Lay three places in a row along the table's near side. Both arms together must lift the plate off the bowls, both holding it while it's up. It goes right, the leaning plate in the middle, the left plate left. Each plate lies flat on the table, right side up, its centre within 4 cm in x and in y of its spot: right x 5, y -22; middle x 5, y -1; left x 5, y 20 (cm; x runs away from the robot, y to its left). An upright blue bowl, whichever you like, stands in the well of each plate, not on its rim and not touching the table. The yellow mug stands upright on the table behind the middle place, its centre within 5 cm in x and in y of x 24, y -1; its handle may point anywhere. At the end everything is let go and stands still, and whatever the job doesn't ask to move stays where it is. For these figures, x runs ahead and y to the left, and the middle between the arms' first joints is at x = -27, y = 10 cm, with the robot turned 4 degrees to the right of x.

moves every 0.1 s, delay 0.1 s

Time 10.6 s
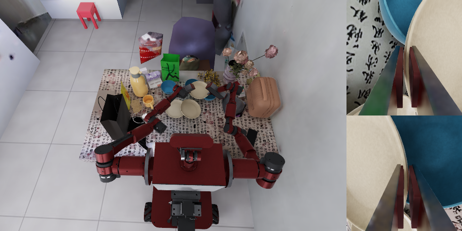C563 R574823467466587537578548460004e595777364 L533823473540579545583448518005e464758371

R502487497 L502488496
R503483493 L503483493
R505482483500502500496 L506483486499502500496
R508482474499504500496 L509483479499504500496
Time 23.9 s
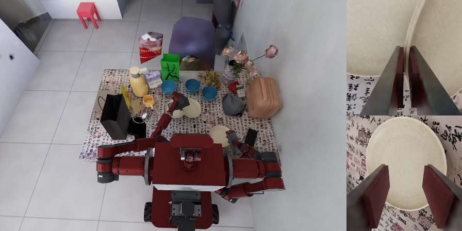C563 R602821363497586550534548419033e574806272 L515820429524596517593472525005e472781348

L504471480498500482496
L504480476498500482496
L502491485498500490496
L501499496
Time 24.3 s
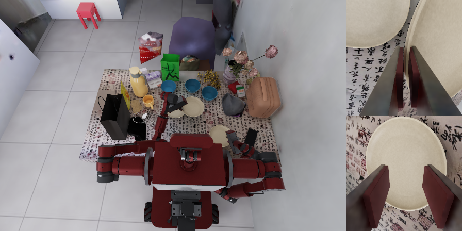C563 R602821363497586550534548419033e574806272 L516811420545588514584453526005e474784343

hold
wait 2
L501508490501503501496e497508493
L502529465501514502496e489525478
L505550432500526502496e480541461
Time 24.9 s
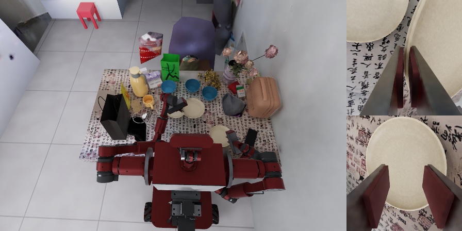C563 R602821363497586550534548419033e574806272 L517816414545589511587454517005e471789337

L508556409500531500496e475546448
L510548407499529498496e476539446
L507530433498520498496e484524463
L502512472499508499496e494509485
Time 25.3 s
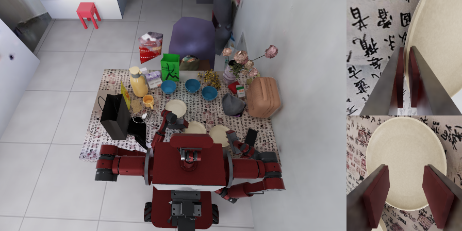C563 R602821363497586550534548419033e574806272 L519836378547588491586452481005e463803321

L500503495
hold
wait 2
L500503500499500501496
L500506500
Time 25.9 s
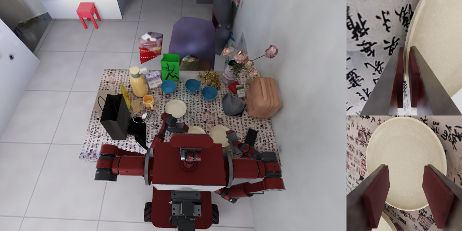C563 R602821363497586550534548419033e574806272 L519836378546588490586453480005e462805318

L500506501
L499506500
L499504500
L500503500
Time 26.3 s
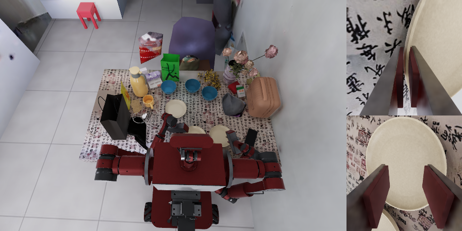C563 R602821363497586550534548419033e574806272 L519838378546588490586453480005e461805318

L500502500500500500514
L500501500500500500513
hold
hold
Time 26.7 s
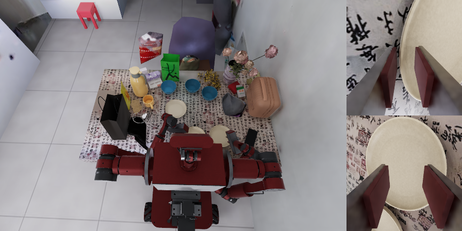C563 R602821363497586550534548419033e574806272 L520838378546588490586453480017e461805318

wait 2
L497495501
L495491501
L493485501499500500516
L490480502499500500516
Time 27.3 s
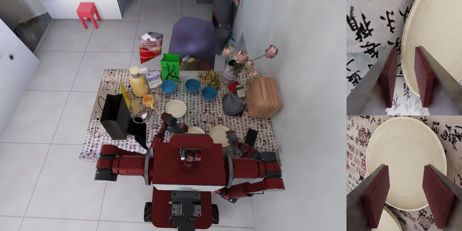C563 R602821363497586550534548419033e574806272 L517834378546588489586453481032e462803321

L492477512
L494475521
L495473524
L495473523
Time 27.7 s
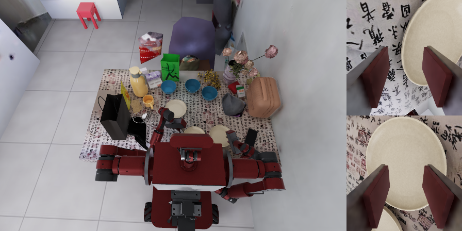C563 R602821363497586550534548419033e574806272 L514825385546588489586453481033e463800327

L497484513
L500496504
hold
hold
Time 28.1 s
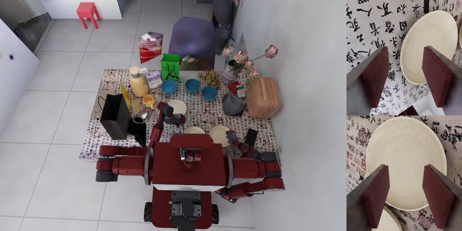C563 R602821363497586550534548419033e574806272 L514821389546588490586453481033e463798333

hold
L493503511500493501500e497501500
L474512539500476501500e490503503
L449521567500460500500e483505505
L429524577500453500500e480505507
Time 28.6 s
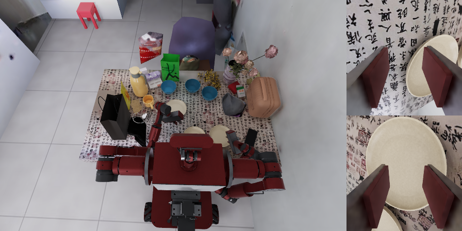C563 R602821363497586550534548419033e574806272 L499827409546588510586453520033e459799334

L425520567501457501500e482504507
L446512542501472501500e488502504
L478504515501490500500e495501502
L496501502
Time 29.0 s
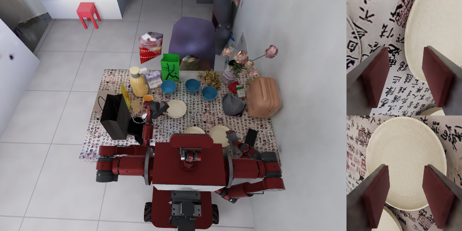C563 R602821363497586550534548419033e574806272 L481832425539588525575453547033e455800336

hold
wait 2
L503505502
L505510504
L505512505
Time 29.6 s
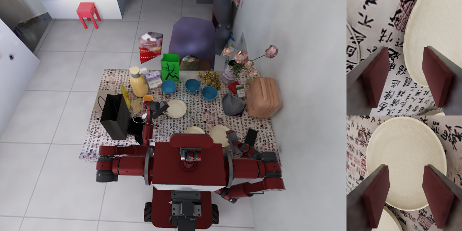C563 R602821363497586550534548419033e574806272 L482834426540588526575453547033e455800335

L503508503
L504507502
L505510503
L504510503500500500484
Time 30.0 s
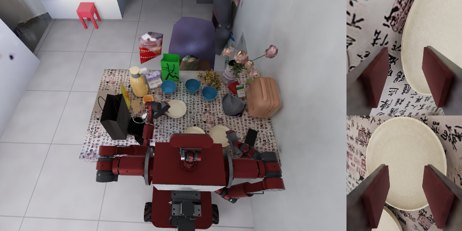C563 R602821363497586550534548419033e574806272 L484837427540588526575453547033e454800335

L503509503500499500484
L503506502500499500495
L502504501
L500502500500500500482
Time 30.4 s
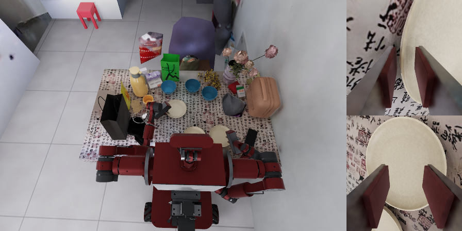C563 R602821363497586550534548419033e574806272 L485840428540588526574452547017e454800335

L500500500500500500483
hold
hold
hold
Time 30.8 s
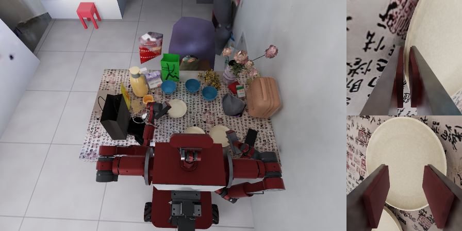C563 R602821363497586550534548419033e574806272 L485840428540588526574453547005e455800335

L500497500
L500493500
L500485499
L500477499
L498469492500506500496
L495463486500512500496
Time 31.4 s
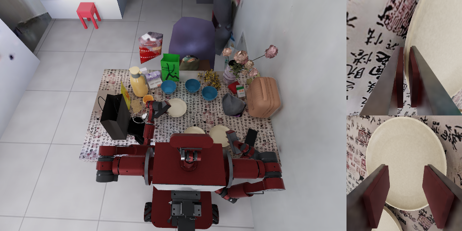C563 R602821363497586550534548419033e574806272 L485831426540588524576453545005e455799337

L494470482499513500496
L492480478499512500496
L495490487500506500496
L499498497
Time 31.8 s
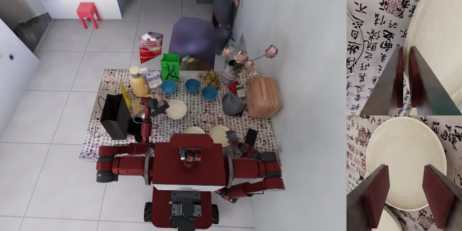C563 R602821363497586550534548419033e574806272 L482821419544588517582453532005e454798341

hold
hold
hold
L496505493500503500496e493505497
L486515473501511500496e474518486
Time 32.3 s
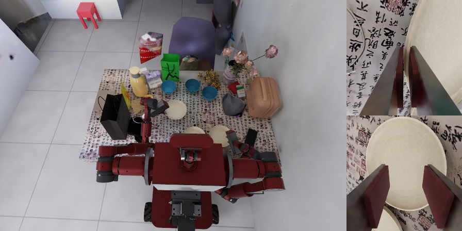C563 R602821363497586550534548419033e574806272 L481822418544588517583453531005e449800338

L476526447501521500496e454530472
L471531425500529500496e440534462
L471528414499532500496e438529457
L475522420498529500496e446520460
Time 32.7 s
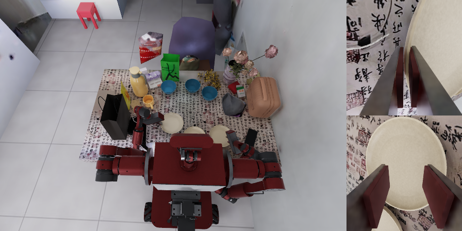C563 R602821363497586550534548419033e574806272 L468834385548588496587452490005e430811326

L483513446498518500496e465511474
L493505479499507500496e487504489
L499501496
hold
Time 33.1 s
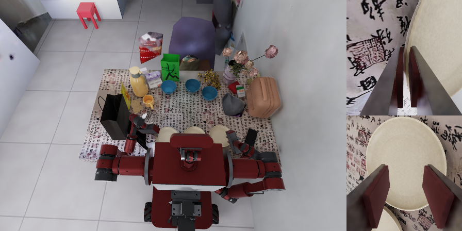C563 R602821363497586550534548419033e574806272 L465836375547588489586452481005e420814319

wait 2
L500503500
L499506500
L499507500
L500506500
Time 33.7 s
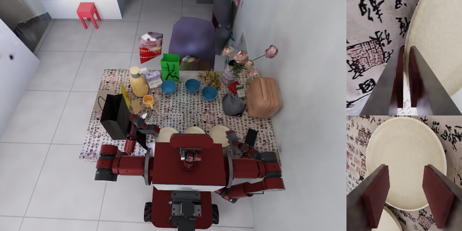C563 R602821363497586550534548419033e574806272 L465838375547588489585452481005e420814318

L500504500
L500503500
L500502500500499501514
L500500500500499501513
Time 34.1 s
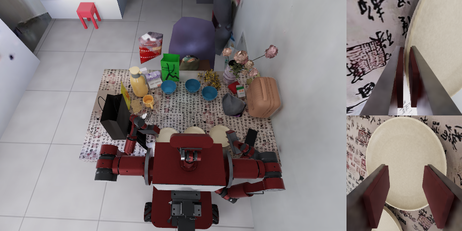C563 R602821363497586550534548419033e574806272 L465839375546588489586452481016e419815318

hold
hold
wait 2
L498496501
L495491501
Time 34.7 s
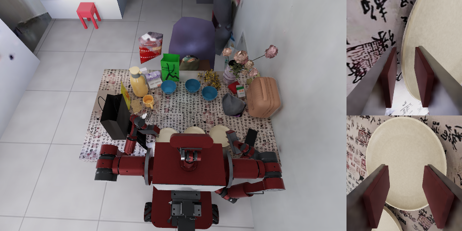C563 R602821363497586550534548419033e574806272 L465839375546588489586453482017e419814318

L492485502500500500516
L490480502500500500516
L496477512
L502475521
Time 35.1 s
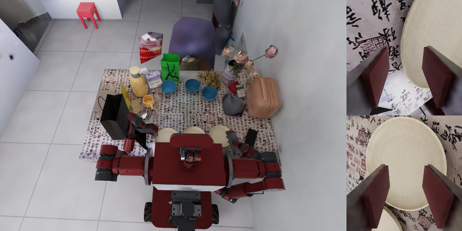C563 R602821363497586550534548419033e574806272 L462829379546588489586453482033e420812326

L504473523
L505473523
L503485514
L501496504
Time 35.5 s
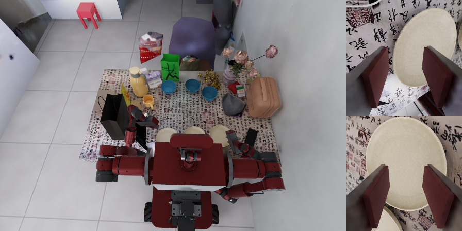C563 R602821363497586550534548419033e574806272 L464821386546588490586453481033e422808335

hold
hold
L501500504e500500501
L504501515501497500500e501497506
L508503530502494500500e502494511
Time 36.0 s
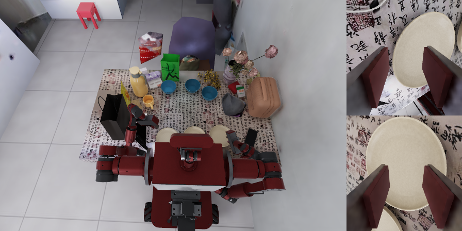C563 R602821363497586550534548419033e574806272 L464822388546588491586453483033e423807338

L511504544503492500500e504491517
L512504556505490501500e506487522
L512505566506488503500e507484526
L510505573507487504500e508480529
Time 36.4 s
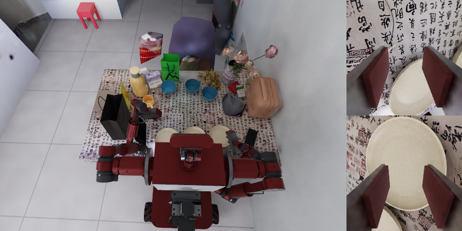C563 R602821363497586550534548419033e574806272 L470824412545589503589455494033e425802346

L507504578509487505500e509478530
L503503580511488506500e509475531
L500501580512490507500e509473530
L497498578512491508500e509471530
